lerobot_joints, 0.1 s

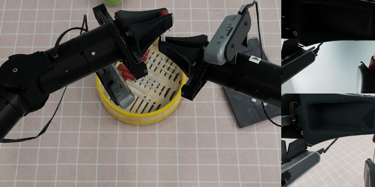R joints 28 66 -53 84 31 -78, 261 -32 343, 50 85 -18, 83 -52 -19, 5. L joints -35 75 -65 -98 28 -95, 276 -22 392, 44 -90 -2, 86 44 -25, 10. Camera -14 6 865, 35 1 -94, -3 -100 -2
{"right_j1.pos": 27.6, "right_j2.pos": 65.9, "right_j3.pos": -53.0, "right_j4.pos": 83.6, "right_j5.pos": 30.9, "right_j6.pos": -77.6, "right_grip.pos": 5, "left_j1.pos": -35.2, "left_j2.pos": 74.6, "left_j3.pos": -65.0, "left_j4.pos": -97.6, "left_j5.pos": 28.5, "left_j6.pos": -94.9, "left_grip.pos": 10}

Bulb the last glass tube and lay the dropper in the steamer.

{"right_j1.pos": 27.8, "right_j2.pos": 66.1, "right_j3.pos": -51.6, "right_j4.pos": 82.9, "right_j5.pos": 30.5, "right_j6.pos": -77.6, "right_grip.pos": 0, "left_j1.pos": -35.5, "left_j2.pos": 74.3, "left_j3.pos": -64.9, "left_j4.pos": -99.4, "left_j5.pos": 27.8, "left_j6.pos": -94.4, "left_grip.pos": 0}
